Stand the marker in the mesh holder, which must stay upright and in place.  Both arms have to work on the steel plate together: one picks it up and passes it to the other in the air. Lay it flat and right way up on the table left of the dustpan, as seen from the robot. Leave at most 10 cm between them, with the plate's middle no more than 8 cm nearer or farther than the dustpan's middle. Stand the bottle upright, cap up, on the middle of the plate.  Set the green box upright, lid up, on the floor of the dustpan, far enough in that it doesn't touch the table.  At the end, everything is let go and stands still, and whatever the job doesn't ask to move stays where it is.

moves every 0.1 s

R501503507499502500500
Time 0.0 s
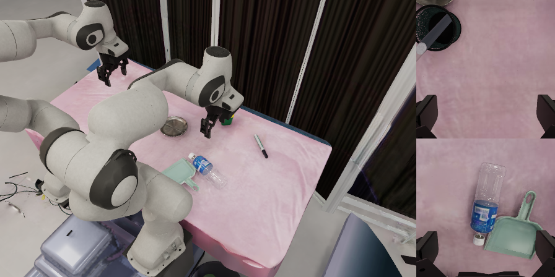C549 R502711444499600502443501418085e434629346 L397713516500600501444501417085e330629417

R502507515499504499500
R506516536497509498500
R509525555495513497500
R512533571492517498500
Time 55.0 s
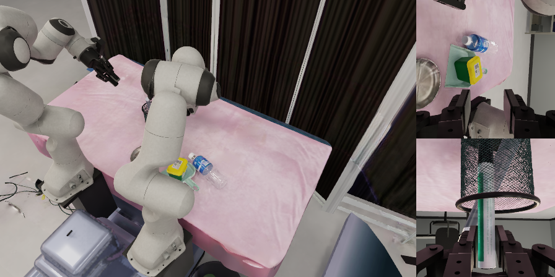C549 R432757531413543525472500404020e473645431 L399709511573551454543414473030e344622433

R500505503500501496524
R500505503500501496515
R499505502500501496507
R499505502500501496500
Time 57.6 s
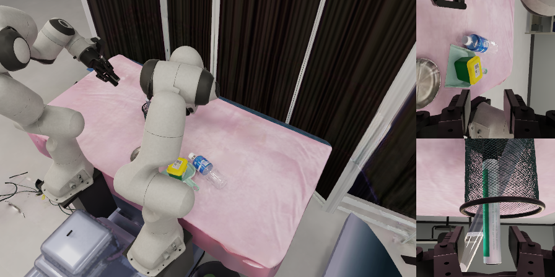C549 R432758532415545526471500404040e472645431 L399709511573551454543414473030e344622433

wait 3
R503497498
R506494498
R513485495
R519476493
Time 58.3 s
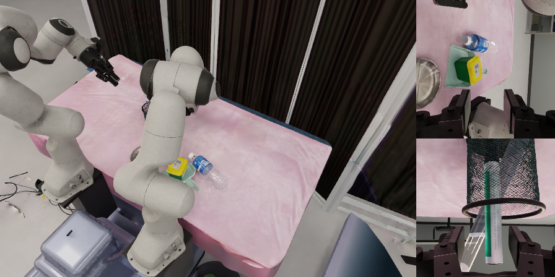C549 R434758532415546527470500405040e472644430 L399709511573551454543414473030e344622433

R525461489
R528447485
R533449472497500496500
R535456460494502491500
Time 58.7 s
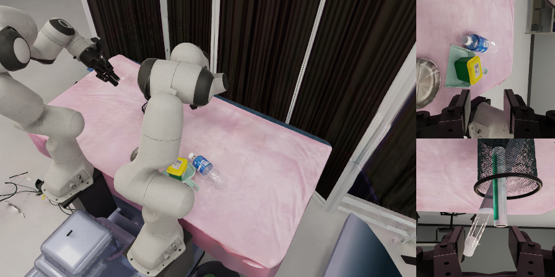C549 R443747531417549527469500405040e471639424 L399709511573551454543414473030e344622433

R538475440488505482540
R539491425484508476540
R542504416481510471540
R542509411481511468533
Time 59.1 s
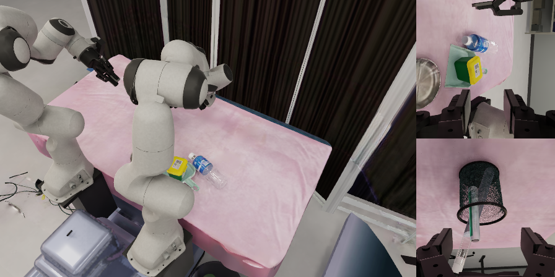C549 R457745514433571523461493408065e466629409 L399709511573551454543414473030e344622433

R542511410481511467525
R542512411481512467516
R542512411481512467508
R543513412481512467500
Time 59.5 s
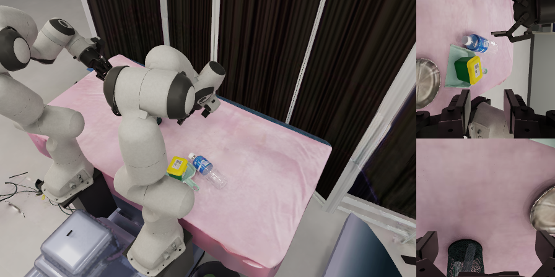C549 R471749491464592511449490415085e458623393 L399709511573551454543414473030e344622433

R544513413481512467500
R545514413481512467500
R546514414482512467500
R546515416482512467500
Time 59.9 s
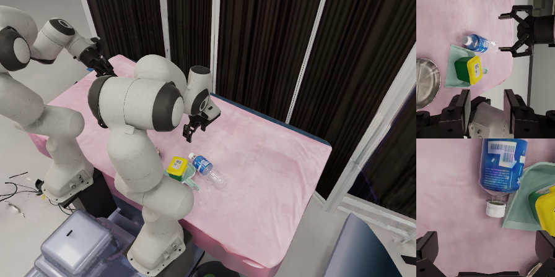C549 R484752468497600493436493423085e453621383 L399709511573551454543414473030e344622433

R540519426485510472500
R535522435487509476500
R525527451491506484500
R518531465494504490500
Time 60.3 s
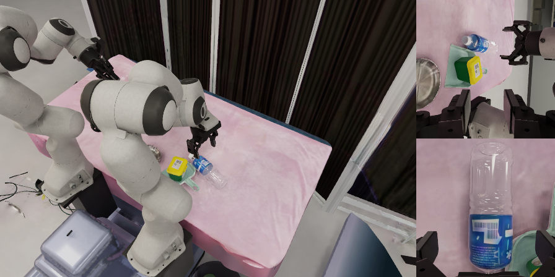C549 R494757452519596481429500430085e450621380 L399709511573551454543414473030e344622433

R511529477496502495500
R507527485497501498500
R504520490
R503514492
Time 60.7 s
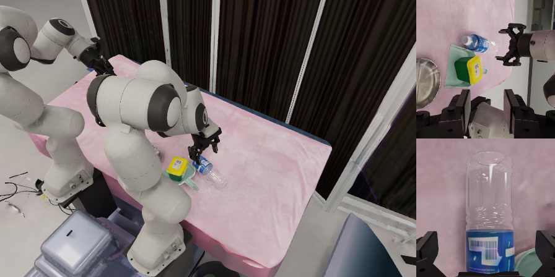C549 R495763449521595479428501431085e452621384 L399709511573551454543414473030e344622433

R502509492
R502506493
R502505494
R502504494
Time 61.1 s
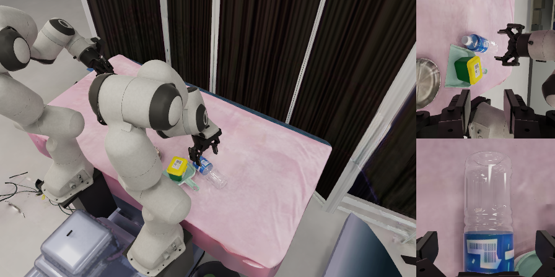C549 R496764449521595478428500431085e452621385 L399709511573551454543414473030e344622433

R502504494
R502504494
R501504494
R501504495
R501504495
R500503495
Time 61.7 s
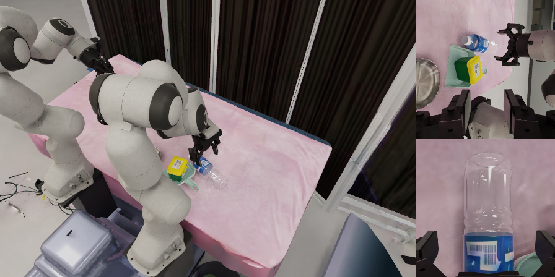C549 R496764448521595478428500430085e453621385 L399709511573551454543414473030e344622433

R500503496
R500503496
R500503496
R501503496
R501503496
R501502496
R500502496
R500502497
R500502497
R500502497
R500502497
R500502497
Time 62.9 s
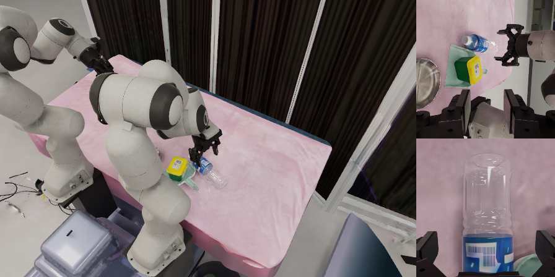C549 R496764448521595478428500430085e453621385 L399709511573551454543414473030e344622433

R500501497
hold
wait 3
R501503500
R501507499
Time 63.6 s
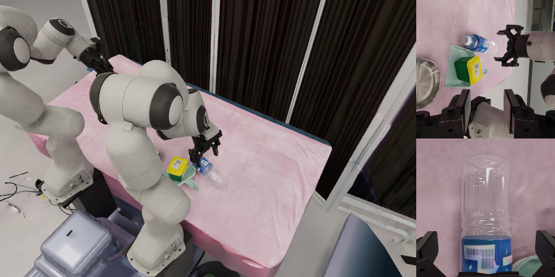C549 R496765447522595478428500430085e453621386 L399709511573551454543414473030e344622433

R502518498
R502528497
R502536496
R502540496
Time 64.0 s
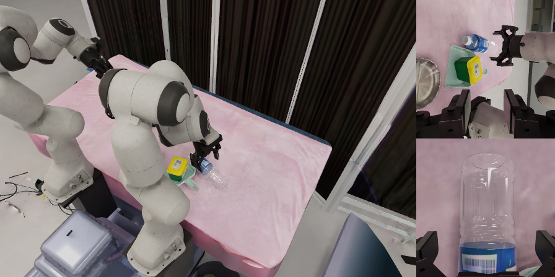C549 R497771446523595478429501430085e458622390 L399709511573551454543414473030e344622433

R502537497
R502532499
R504523502
R506516505
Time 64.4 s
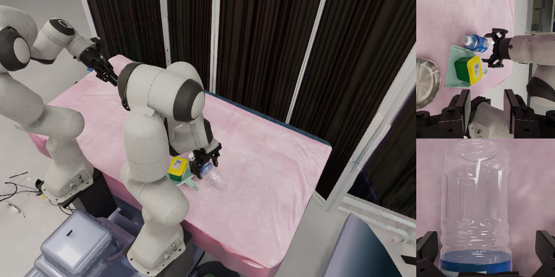C549 R496780444522595478429500430085e466624397 L399709511573551454543414473030e344622433

R507509506
R507505506
R507502506
R507501505
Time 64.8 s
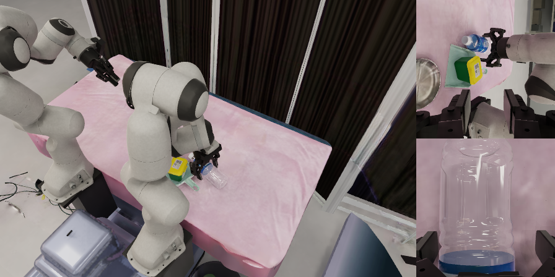C549 R496782444521595478428500430085e468625399 L399709511573551454543414473030e344622433

R507501505
R507501505
R507501504
R507501504
R507501504
R507501504
R507501504
R506501504
R503501503
hold
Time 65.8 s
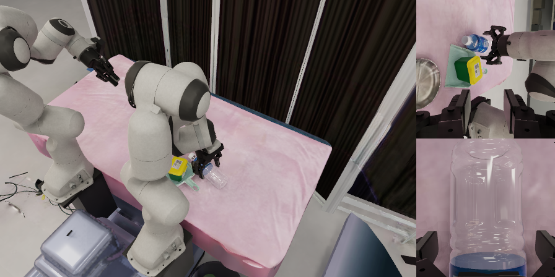C549 R498782445521595478428500431085e469625400 L399709511573551454543414473030e344622433

hold
hold
hold
hold
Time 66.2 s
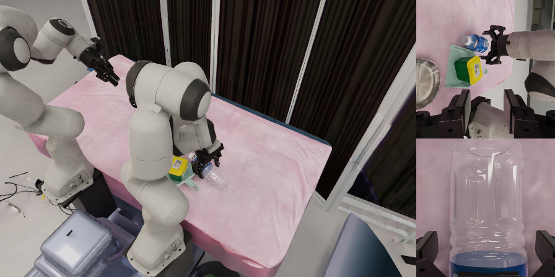C549 R498782446521595478428500431085e469626400 L399709511573551454543414473030e344622433

hold
R501498498
R501498498
R501498498
R501498498
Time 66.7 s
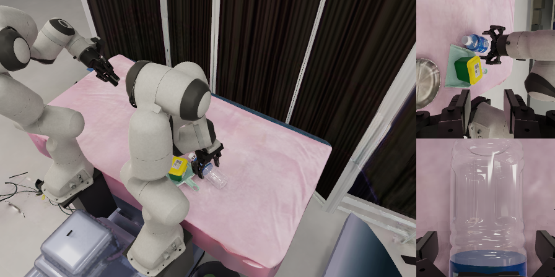C549 R498782446521595478428500431085e469626400 L399709511573551454543414473030e344622433

R501499498499500500460
R501499498499500500460
R501499499500500500460
R501498499500500500460
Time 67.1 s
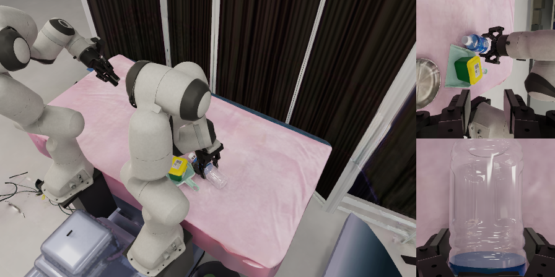C549 R498782445521595477428499431061e469626400 L399709511573551454543414473030e344622433

R500499500500500500460
R500499499500500500460
R500494499500500500460
R500488499500500500460
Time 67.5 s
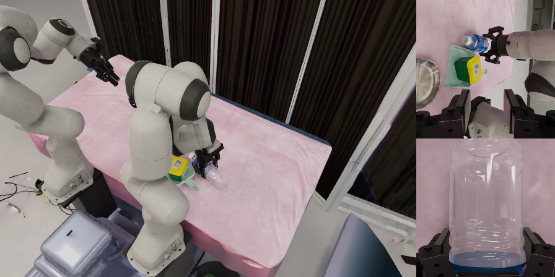C549 R498782445521595478428500431058e468625399 L399709511573551454543414473030e344622433

R500472499
R500457499
R498440499
R496429497501497500490
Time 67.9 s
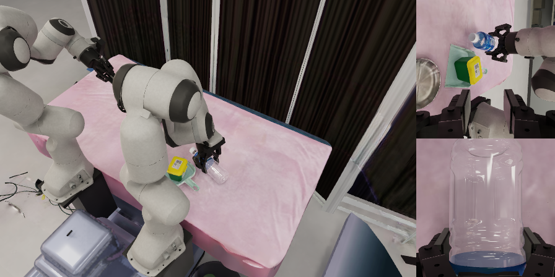C549 R499772447519595476427498432058e461623393 L399709511573551454543414473030e344622433

R489424495502494505490
R484424494504492509490
R476428495506489516490
R470432497508486522490
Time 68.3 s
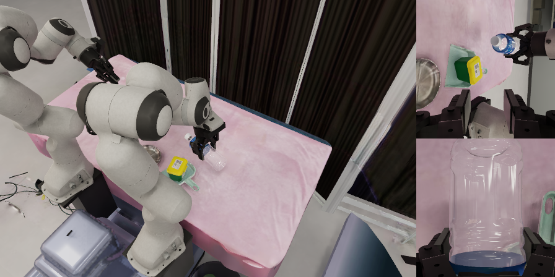C549 R494752449511597479432492427058e447621375 L399709511573551454543414473030e344622433

R461439502509483528490
R455444507510481532490
R448456512511480534490
R442466516511480535490
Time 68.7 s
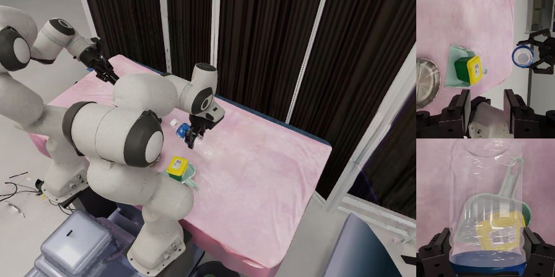C549 R481736451483598488450481416058e445622361 L399709511573551454543414473030e344622433

R436479519510480535490
R432488521510480535490
R430495523510480535490
R431499524509480536490
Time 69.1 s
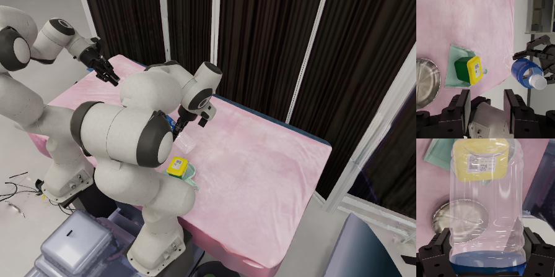C549 R460732456453588491475477406058e450622363 L399709511573551454543414473030e344622433

R434503525509480536490
R437507526509480536490
R442516526509481536490
R445525526509481536490
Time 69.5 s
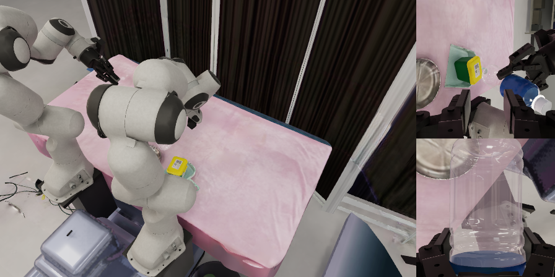C549 R439734462427567485502481402058e456621378 L399709511573551454543414473030e344622433

R451537525509481536490
R455547524509481536490
R464554523508484532490
R471558522507487528490
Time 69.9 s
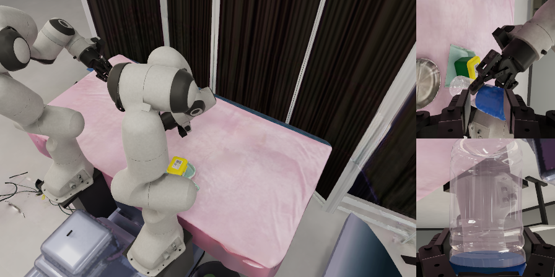C549 R425746465413543474525492403058e460626404 L399709511573551454543414473030e344622433

R481556520506492520490
R488551517505495514490
R494539515504498509490
R496528513503500506490
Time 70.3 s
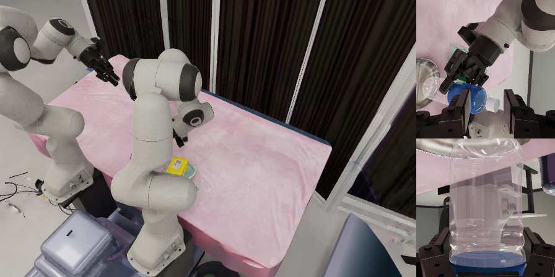C549 R421762467411533469532497405058e462637424 L399709511573551454543414473030e344622433

R498517513503501504490
R498510512504502504490
R498504511504502503490
R498501510504502503490
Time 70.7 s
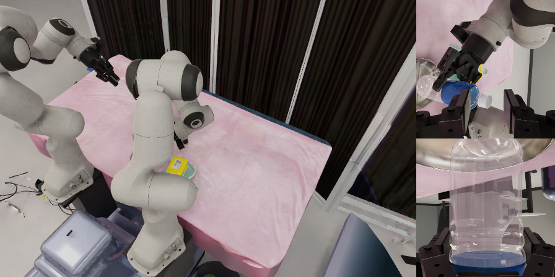C549 R421766467411532468533497406058e463640428 L399709511573551454543414473030e344622433

R498500509503502503490
R498500509503502503490
R497500508503502503490
R497500508503502503490
R497500508503502503490
R498500508503502503490
R498500508503502503490
R499500507503502502490
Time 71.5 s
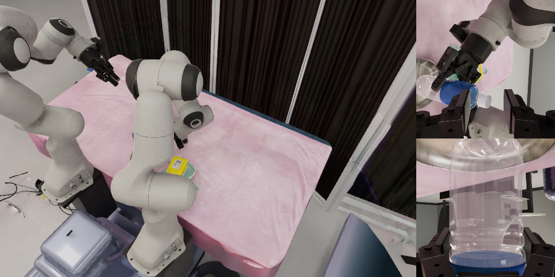C549 R421766468411532468533498406058e463641429 L399709511573551454543414473030e344622433

R500500506502502502490
R500500505502502502490
R500500505502502502490
R500500505502502502490
R500500505502502502490
R500500505502502502490
R500500505
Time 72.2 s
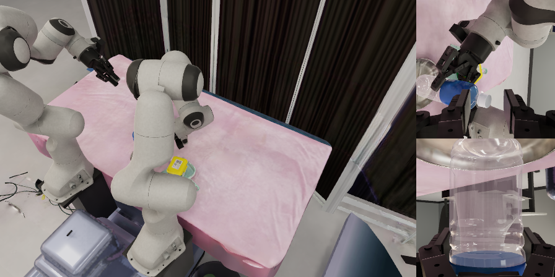C549 R421766469410531470532500405058e463641429 L399709511573551454543414473030e344622433

R501500503
R500501502
hold
hold
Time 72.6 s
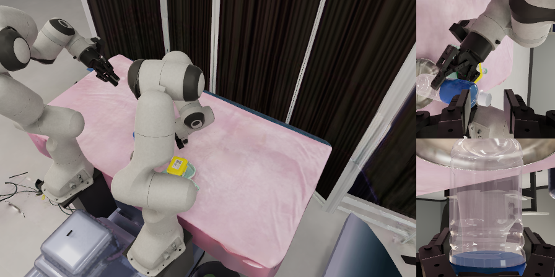C549 R421766469409530470531500405058e464641429 L399709511573551454543414473030e344622433

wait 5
R501502500
R501503500
R501506501
R500509501
R500509501
R500508501
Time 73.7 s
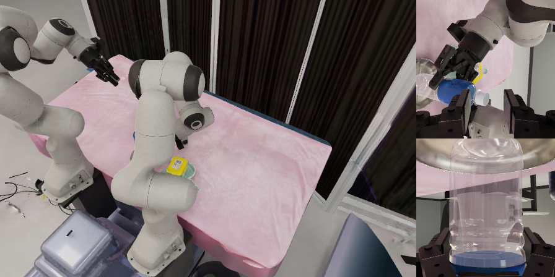C549 R421767470409530470531500405058e464642430 L399709511573551454543414473030e344622433

R500506501
R501504501
R501503501500500500527
R501502501500500500527
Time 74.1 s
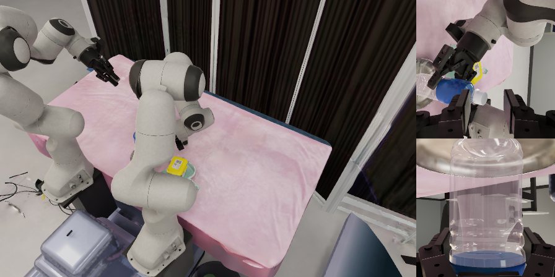C549 R421768470409530470531500405061e464643431 L399709511573551454543414473030e344622433

R501502500500500500527
R500501500500500499520
R503499501500500499512
R506498502
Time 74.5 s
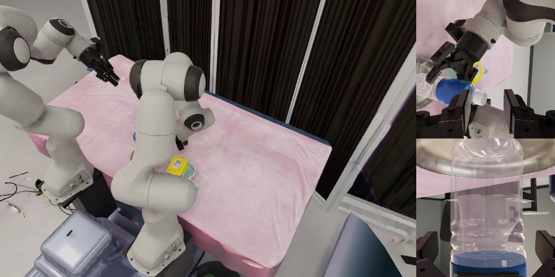C549 R421768470409530471531501405085e465643431 L399709511573551454543414473030e344622433

R514496504
R521493506
R529488507
R535483506
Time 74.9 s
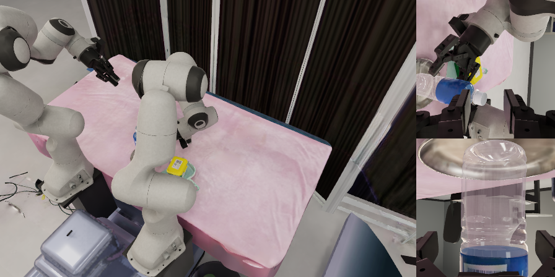C549 R426767473409531473530502404085e467643431 L399709511573551454543414473030e344622433

R540472507
R542463507498498500500
R536462506497498499500
R529463503496498498500
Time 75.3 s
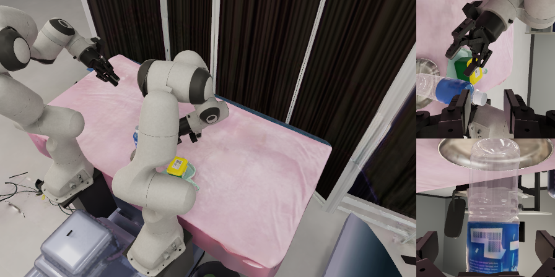C549 R437760477408530473529504404085e470642429 L399709511573551454543414473030e344622433

R518473499496498498500
R509482495496498498500
R504489493496498498500
R502492491496498498500
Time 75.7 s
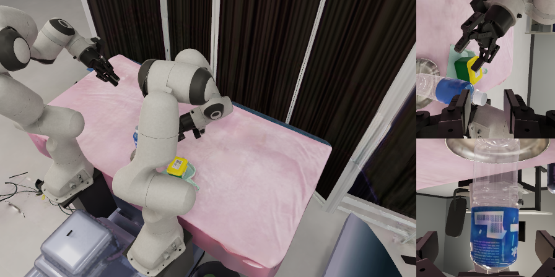C549 R439757478408530474529505404085e471641427 L399709511573551454543414473030e344622433

R502492491495498498500
R502492491495498498500
R502492491496498498500
R502492491496498498500
R502492491496498498500
R502492491496497498500
R502492491496498498500
R502492492496498498500
R502492492496498498500
R502492492496498498500
R502492492496498498500
R502492492496498498500
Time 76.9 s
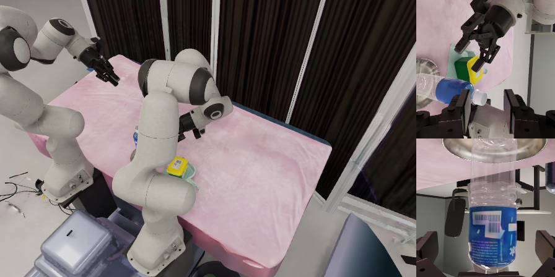C549 R440756477409530473530503405085e471641427 L399709511573551454543414473030e344622433

R501492493497498499500
R501493495
R500496497
R499498498
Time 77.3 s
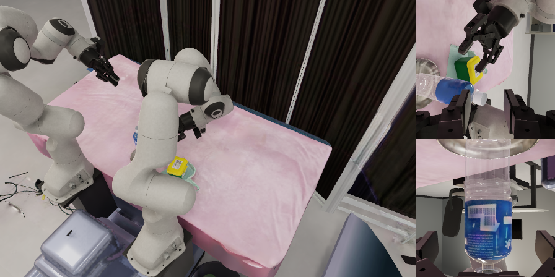C549 R440755477409530471531502405085e471640426 L399709511573551454543414473030e344622433

R499500498
R499500498
R499500498
R499500498
R499500498
R499500498
R499500498
hold
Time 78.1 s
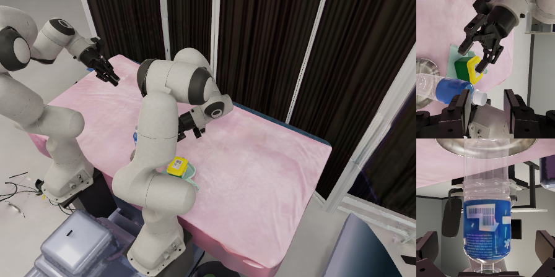C549 R440755476409530471531501405085e470640426 L399709511573551454543414473030e344622433

hold
hold
hold
hold
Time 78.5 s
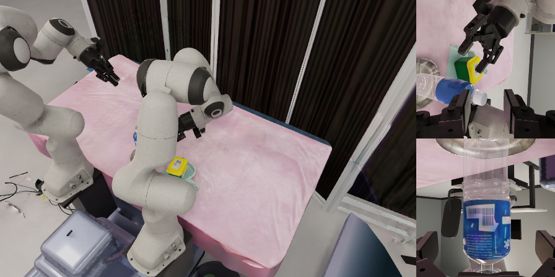C549 R440755476409530471531501405085e470640426 L399709511573551454543414473030e344622433

hold
hold
hold
hold
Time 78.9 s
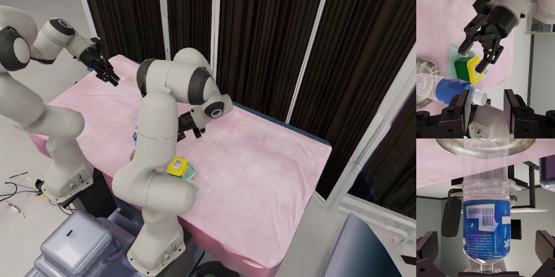C549 R440755476409530471531501405085e470640426 L399709511573551454543414473030e344622433

done
